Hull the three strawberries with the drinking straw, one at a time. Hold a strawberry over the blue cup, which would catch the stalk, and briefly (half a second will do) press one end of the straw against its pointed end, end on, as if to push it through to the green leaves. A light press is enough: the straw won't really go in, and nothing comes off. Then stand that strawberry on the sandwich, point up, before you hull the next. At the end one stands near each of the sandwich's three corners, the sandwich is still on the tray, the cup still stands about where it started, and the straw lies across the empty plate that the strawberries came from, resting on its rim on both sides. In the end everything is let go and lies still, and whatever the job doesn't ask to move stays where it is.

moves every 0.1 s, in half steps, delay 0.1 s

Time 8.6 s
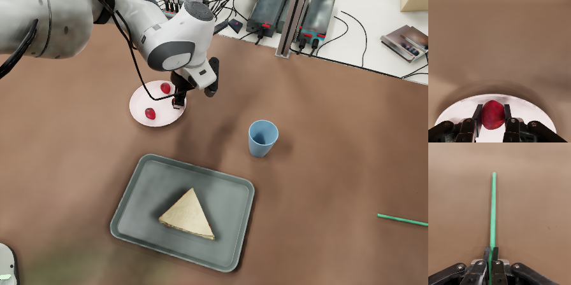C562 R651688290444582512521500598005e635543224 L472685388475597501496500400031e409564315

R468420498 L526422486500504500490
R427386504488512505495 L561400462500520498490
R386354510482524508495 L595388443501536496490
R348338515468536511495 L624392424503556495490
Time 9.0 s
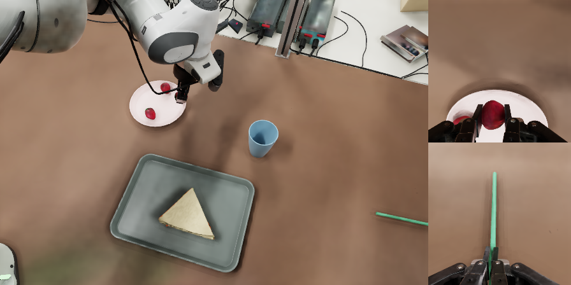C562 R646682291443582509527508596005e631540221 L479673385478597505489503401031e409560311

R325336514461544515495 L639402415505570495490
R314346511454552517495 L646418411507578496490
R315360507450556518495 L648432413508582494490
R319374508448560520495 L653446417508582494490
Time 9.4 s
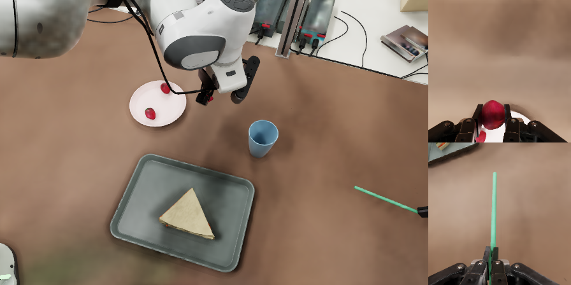C562 R624666295441580504546529584005e623533213 L499660372484597516458508409031e411555304

R320382512447560522495 L656454420508578492490
R317388522451558521495 L649468424506566493490
R315390532457556522495 L642482428503554495490
R324398536468546521495 L621504444501534496490
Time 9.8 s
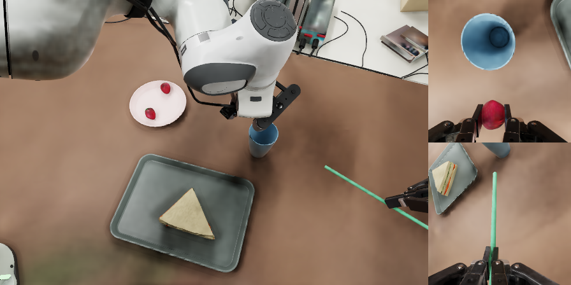C562 R595653298436577498566556551005e615528207 L523650355497596526426515435031e416555297

R336406543477538519495 L606524457499520498490
R368420549488526514495 L578536478498508500490
R392432553497516512495 L556538491
R422444548503510511495 L533530506
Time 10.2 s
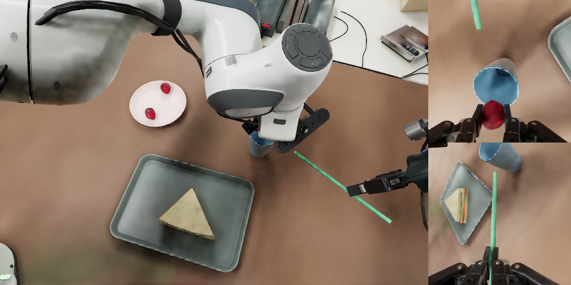C562 R576647302433574498569563535005e611528206 L534652347501596528421517441031e421559295

R443456545506508510495 L521518514
R464466536506508510495 L515510516
R474470531504506509495 L511506515
R477470525504506509495 L509506513
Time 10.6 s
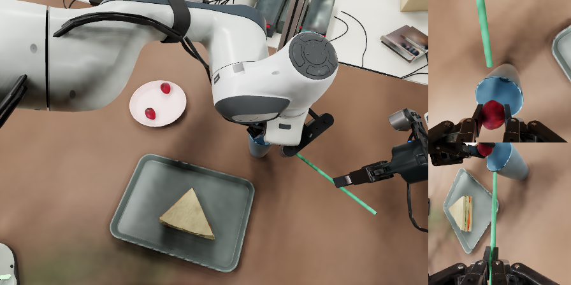C562 R570645306433574499570563534005e610528207 L536654346501596528421518441031e423562295

R478468523504506509495 L509508513
R478466521504506509495 L512506511
R478464521506506510495 L516502510
R482468516504504509495 L515494508
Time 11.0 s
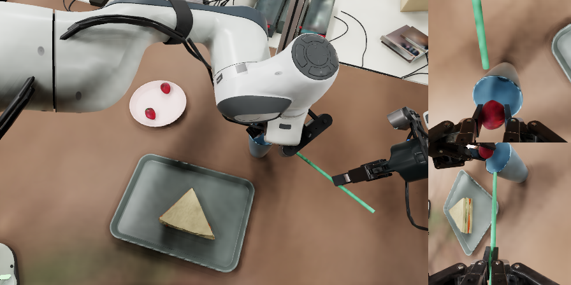C562 R569645307432573500569564533005e609528207 L536656347499596527421516440031e424564295

R486476507502502507495 L511488507
R494484500 L505488503
R498490493 L500490502
R502494492 L496496499
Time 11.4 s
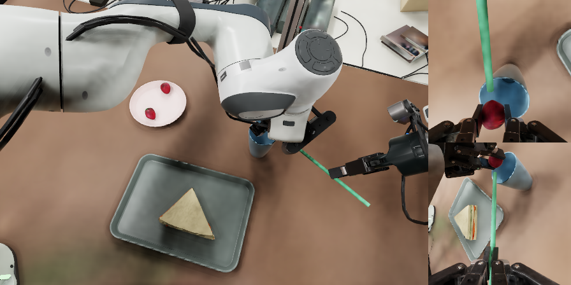C562 R567642309430571502568566533005e609528207 L538655348500596526421516440031e425566296

R502494492 L495500497
R501496494 L495500497
R501496494 L495500497
R499496496 L495500497
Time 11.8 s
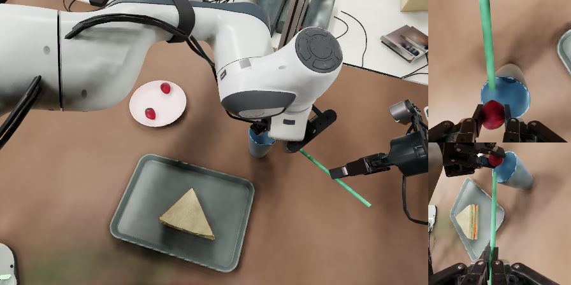C562 R567641309430571502568566532005e609528207 L538655348500596526421516441031e425566296

R499498496 L495500497
R501500496 L494500499
R501502494 L496500499
R501504494 L496498499
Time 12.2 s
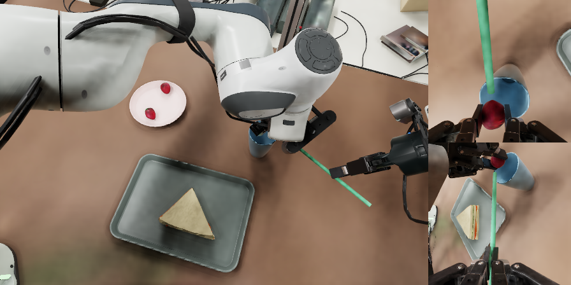C562 R567641309430571502567566533005e609528207 L538655348500597526421516441031e425566296

R501504496 L498496500
L498496500
L498496500
L498496500
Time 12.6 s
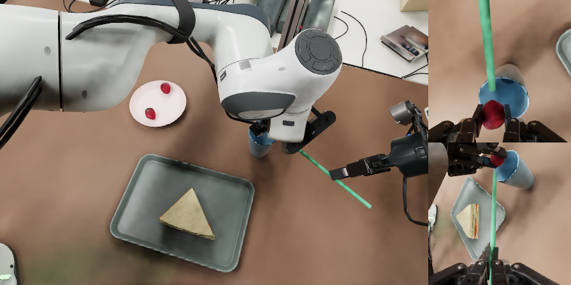C562 R567641308430571501567566533005e609528207 L537655348500597526421516441031e425566296

hold
hold
hold
hold
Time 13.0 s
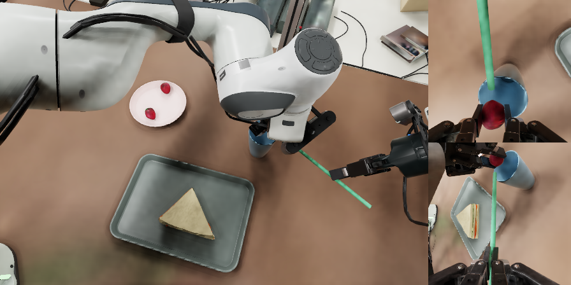C562 R567641308430571502567566533005e609528207 L537655348500596526421516441031e424565296

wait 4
R496504507
R492506516
R483510525
R478514531
R474516537
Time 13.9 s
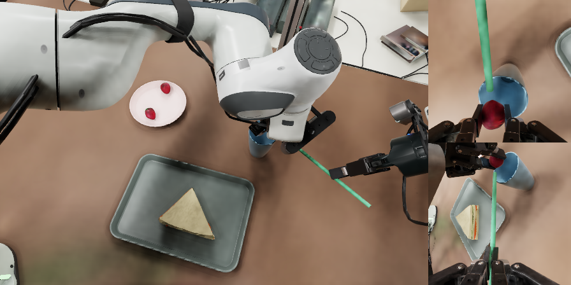C562 R566641309430571503568566533005e609528207 L537655348500596526421516441031e424565296

R475518541
R478520540
R480522538
R485520533
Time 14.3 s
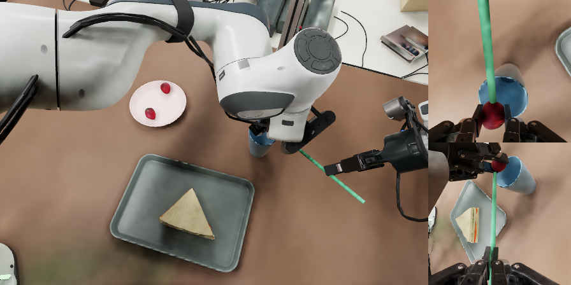C562 R564641311430571503567565534005e608529208 L537655348500596526421516441031e424565296

R489518528
R490516524
R490514522
R490514522
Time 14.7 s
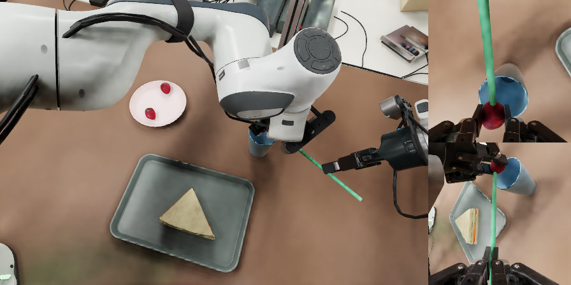C562 R564642312430571503567565534005e608529210 L537655348500596526421516441031e424565296

R490514522
R491514520
R494512515
R498506508
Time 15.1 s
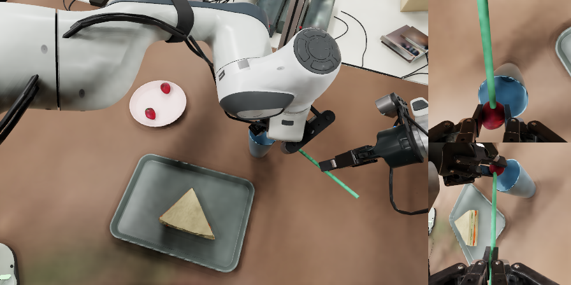C562 R562643315430571502567566534005e608530212 L536655348499596527421516440031e424565296

R501502504 L505496495
L508496492
L509494490
L509496490
